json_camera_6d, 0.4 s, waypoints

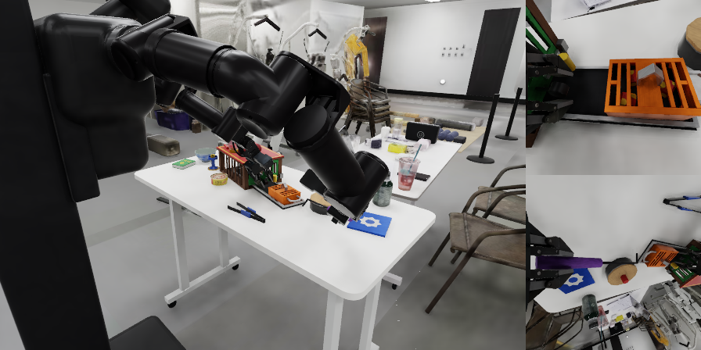R 231 112 924, 20 28 94, 61 -79 11, 20. L 13 28 1332, 40 73 55, -75 60 -26, 37. Camera 542, 0 -93 -36
{"right": {"position": [0.231, 0.112, 0.924], "rotation": [-0.767, -0.550, 0.329, 0.610, -0.785, 0.109], "gripper": 0.020}, "left": {"position": [0.013, 0.028, 1.332], "rotation": [0.524, 0.312, -0.792, -0.753, 0.604, -0.260], "gripper": 0.037}}

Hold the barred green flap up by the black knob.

{"right": {"position": [0.231, 0.112, 0.924], "rotation": [-0.767, -0.551, 0.329, 0.610, -0.785, 0.109], "gripper": 0.000}, "left": {"position": [0.010, 0.030, 1.332], "rotation": [0.535, 0.305, -0.788, -0.747, 0.606, -0.273], "gripper": 0.017}}
